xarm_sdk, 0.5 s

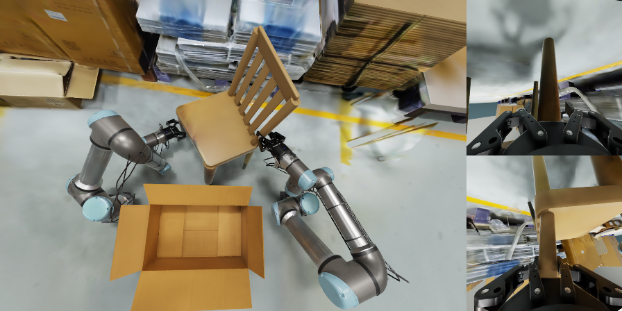R 333 -244 519, 82 46 -35, -43 89 16, 42. L 512 166 165, 56 -75 -35, 81 58 7, 80. Camera 3 -4 1330, 25 -12 -96, -3 -99 11
right.set_servo_cartesian([333.4, -244.1, 519.3, 154.6, 67.5, -177.6])
right.set_gripper_position(412)
left.set_servo_cartesian([511.8, 165.6, 164.7, 168.4, 68.9, 114.4])
left.set_gripper_position(775)

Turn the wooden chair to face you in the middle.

right.set_servo_cartesian([333.3, -244.1, 519.3, 154.7, 67.4, -177.6])
right.set_gripper_position(28)
left.set_servo_cartesian([506.0, 166.7, 166.6, 173.8, 67.9, 93.6])
left.set_gripper_position(773)
